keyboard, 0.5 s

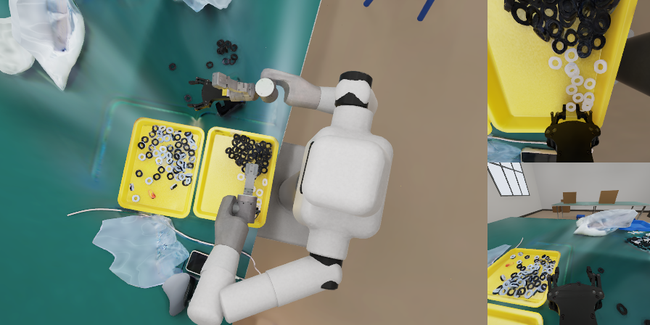R -169 1313 376, -97 25 3, 4 0 100, 70. L 8 1452 -7, 0 100 0, 99 0 -13, 25. Camera 1465, 0 99 11, 100 0 0

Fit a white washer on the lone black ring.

L> r22 w1 x25
